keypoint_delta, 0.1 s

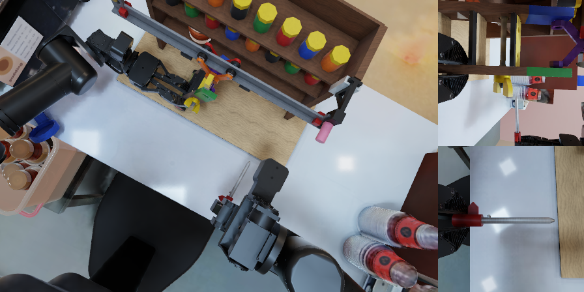R 72 673 -92, -7 100 2, 86 7 -51, 17. L -13 726 186, 87 16 -48, -48 0 -88, 12. Camera 840, 9 99 9, 100 -9 0

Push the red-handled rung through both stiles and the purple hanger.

R483493508511500493482498511 L500500500506500511494500489
